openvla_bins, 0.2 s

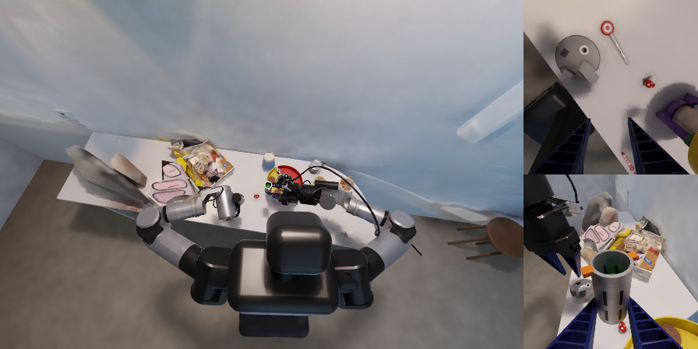R 32 70 1058, -92 -11 37, 26 -89 38, 35. L -124 160 1112, 2 18 98, 58 -80 13, 45. Camera 1270, -1 -40 -92

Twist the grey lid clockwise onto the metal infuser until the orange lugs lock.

128 128 128 128 128 128 0 117 139 142 118 115 86 114
